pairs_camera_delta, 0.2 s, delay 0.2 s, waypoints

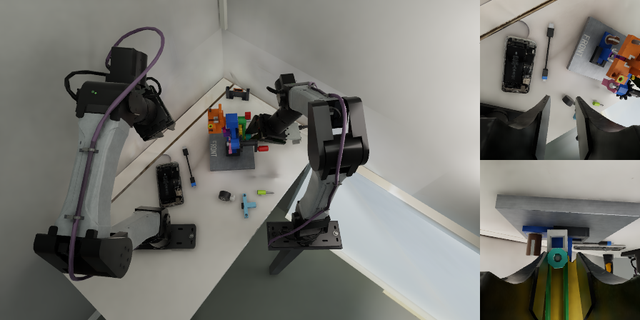R 31 -70 911, -48 42 77, 10 90 -42, 32. L -186 -77 710, 3 -5 100, 87 -49 -5, 28. Camera 837, 1 -47 -88

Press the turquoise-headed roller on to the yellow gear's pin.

R: position x=+20 y=-10 z=-19 rotation rx=+0.1 ry=+1.4 rz=-0.3 grip=+1 | L: position x=-1 y=-1 z=+0 rotation rx=+0.1 ry=-0.2 rz=+0.2 grip=+1
